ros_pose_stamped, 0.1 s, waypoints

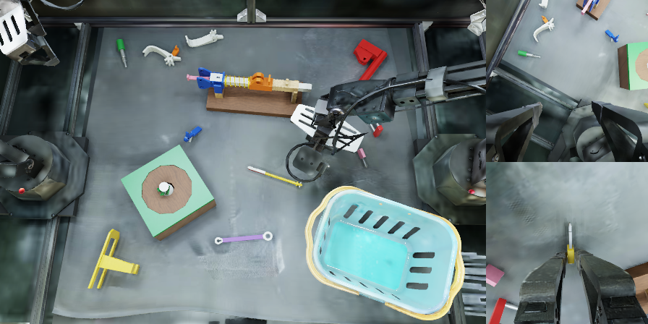R 84 -163 20, 1 -1 -100, 49 87 0, 6. L 162 359 280, 12 -23 -97, -88 -48 1, 61. Camera -248 -5 862, 32 2 -95, 2 -100 -2
right_pose: {position: {x: 0.0839, y: -0.1630, z: 0.0198}, orientation: {x: 0.254, y: 0.967, z: -0.003, w: 0.004}}
right_gripper: {position: 0.0057}
left_pose: {position: {x: 0.1620, y: 0.3595, z: 0.2803}, orientation: {x: 0.852, y: -0.507, z: 0.112, w: 0.070}}
left_gripper: {position: 0.0609}

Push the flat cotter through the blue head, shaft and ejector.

right_pose: {position: {x: 0.0813, y: -0.1635, z: 0.0174}, orientation: {x: 0.259, y: 0.966, z: -0.007, w: 0.004}}
right_gripper: {position: 0.0000}
left_pose: {position: {x: 0.1621, y: 0.3588, z: 0.2804}, orientation: {x: 0.852, y: -0.507, z: 0.112, w: 0.069}}
left_gripper: {position: 0.0616}
